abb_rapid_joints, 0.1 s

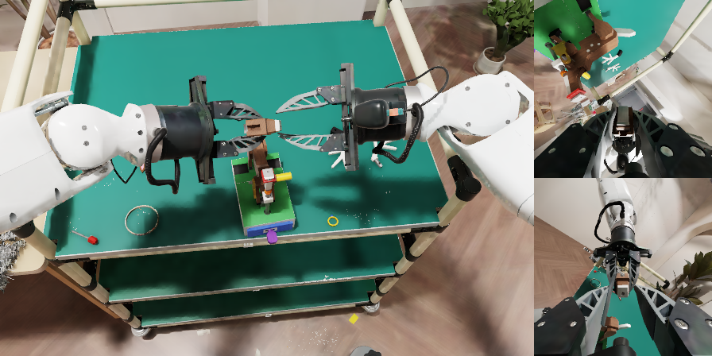R joints -20 -49 16 -59 46 -34 59, 550 -54 267, 14 97 -22, 81 2 58, 37. L joints -13 -58 40 -73 118 28 22, 564 -17 243, 30 -88 -38, 81 3 58, 24. Camera 179 6 746, 51 -5 -86, -9 -100 1
T_ROB_R: MoveAbsJ [-20.3,-49.4,16.1,-58.7,46.5,-33.9,58.8], vmax, fine, tool0;
T_ROB_R: g_MoveTo 37.3;
T_ROB_L: MoveAbsJ [-12.8,-58.0,39.7,-73.3,118.3,28.0,22.1], vmax, fine, tool0;
T_ROB_L: g_MoveTo 23.9;

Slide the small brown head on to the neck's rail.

T_ROB_R: MoveAbsJ [-20.2,-50.0,15.7,-59.6,45.1,-33.0,57.0], vmax, fine, tool0;
T_ROB_R: g_MoveTo 37.6;
T_ROB_L: g_MoveTo 0.0;
